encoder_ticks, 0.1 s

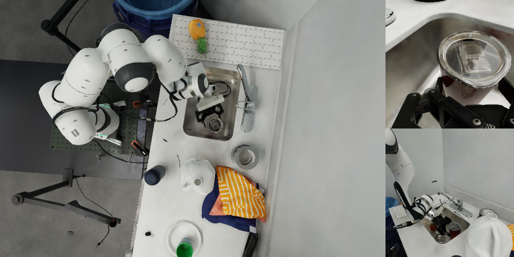R joints 39 50 -18 -114 -71 133 -24, 557 29 -55, 35 -76 -54, -90 -43 2, 87. Camera 468 -71 1131, -2 6 -100, 100 7 -1
2493,2618,1844,745,1240,3565,1773,87

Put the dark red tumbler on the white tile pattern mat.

2496,2634,1830,753,1208,3579,1798,87
